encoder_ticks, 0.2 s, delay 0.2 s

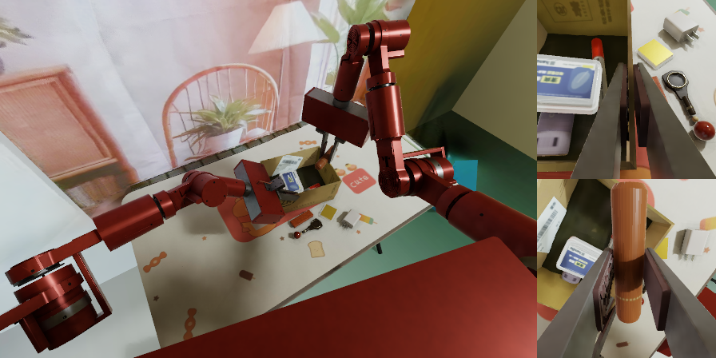R joints 158 -91 -86 -64 -5 132 51, 524 -309 184, 0 1 -100, -81 -58 0, 20. L joints -134 -115 165 -43 -64 33 39, 483 -205 93, 7 -79 -61, -100 -5 -6, 4. Torso joints 512. Base. Head -17 52. Camera 111 -17 692, 59 -18 -79, -29 -96 0
3845,1011,1070,1315,1991,3554,2623,20,528,744,3925,1555,1321,2420,2493,4,512,0,0,2048,1852,2634

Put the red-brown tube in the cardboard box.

3840,1021,1050,1382,2017,3480,2489,8,526,747,3925,1556,1323,2418,2491,0,512,0,0,2048,1853,2634
